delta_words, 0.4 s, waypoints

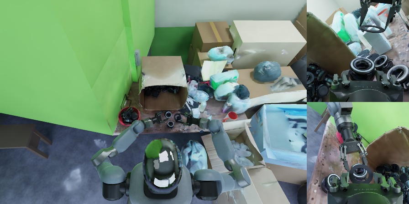R 198 1206 678, -81 38 45, 9 -67 74, 57. L 122 1270 740, 81 26 52, 26 63 -73, 60. Camera 1369, 0 83 57, 100 0 0

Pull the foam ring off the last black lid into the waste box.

R right 71 up 5 near 33 tipnear 1 cw 14 tipleft 2 close 4 L left 19 down 32 near 4 tipnear 16 ccw 13 tipright 10 close 14
